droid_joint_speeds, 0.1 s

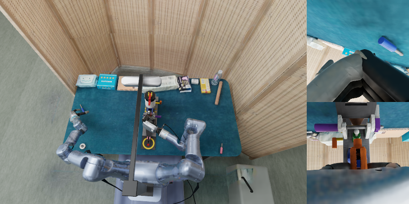R joints 76 -100 155 94 -69 -93 -286, 385 2 198, 91 2 -41, -1 100 3, 27, tips -9 103 117, -23 123 145, -29 85 92, -45 83 82, -60 78 70. L joints -17 -90 -63 -62 -13 41 43, 450 542 73, 75 -45 -49, 29 89 -37, 89, tips 0 73 136, 12 150 145, 19 65 66, 34 65 59, 50 71 53. Camera -83 -48 1322, 46 2 -89, 5 -100 0

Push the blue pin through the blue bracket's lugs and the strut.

[0.00, 0.00, 0.00, 0.00, 0.00, 0.00, 0.00, 1.00, 0.000, 0.000, 0.000, 0.000, 0.000, 0.000, 0.000, 0.000, 0.000, 0.000, 0.000, 0.000, 0.000, 0.000, 0.000, -0.17, -0.09, -0.19, 0.38, -0.49, -0.19, -0.04, 0.03, 0.000, 0.000, 0.000, 0.000, 0.000, 0.000, 0.000, 0.000, 0.000, 0.000, 0.000, 0.000, 0.000, 0.000, 0.000]
